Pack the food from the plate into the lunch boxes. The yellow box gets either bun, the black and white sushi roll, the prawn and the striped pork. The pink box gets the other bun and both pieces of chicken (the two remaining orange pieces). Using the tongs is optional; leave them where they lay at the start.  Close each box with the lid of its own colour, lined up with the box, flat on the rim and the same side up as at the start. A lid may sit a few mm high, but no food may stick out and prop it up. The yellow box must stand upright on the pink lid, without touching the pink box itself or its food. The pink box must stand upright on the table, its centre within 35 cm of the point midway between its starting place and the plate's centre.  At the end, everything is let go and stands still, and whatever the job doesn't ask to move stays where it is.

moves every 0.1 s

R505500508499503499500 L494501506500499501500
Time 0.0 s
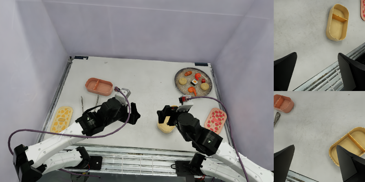C557 R540678341468536588593528522083 L500686340559551563581463454083

R510499516499506498500 L488501512500499502500
R517502527498509497500 L478507522499498503460
R520504535497511496500 L473512527500498505460
R521502539498511496500 L471516529499499505463
R519499540499510497500 L473519528499501506489
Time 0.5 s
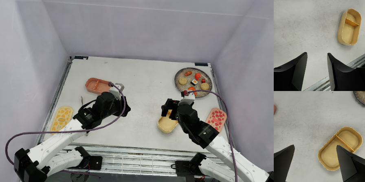C557 R549685351484544588597523506083 L490689350552555566585465461038

R518496541500509498500 L474518528500502505493
R517494542501509498500 L475516529501502505500
R518492543502509499500 L476514529502502505500
R517491543503509499500 L476512532503502504500
R519493544502510499500 L476511533504502504500
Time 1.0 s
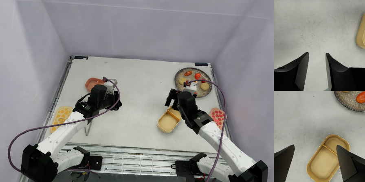C557 R558690365500551586598517489083 L477698360545561565589470467034

R519493545502510498500 L475510534504502504500
R520492546502510498500 L475509535504502505500
R521492546503510498500 L475507536504502505500
R522493545502511497500 L475503538505502505500
R522493545502511497500 L475497541507502504500
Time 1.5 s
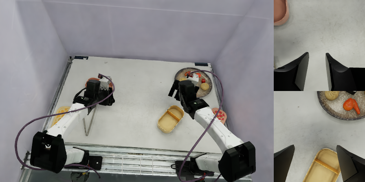C557 R567694380514555582596513475083 L465708371538568563592475471034

R523493546502511497500 L475495543508502505500
R527493546502512496500 L474496543508502505500
R529494546502513496500 L473497542508502506500
R530494545501514495500 L472498542507501506500
R530495544500514495500 L471498543507501506500
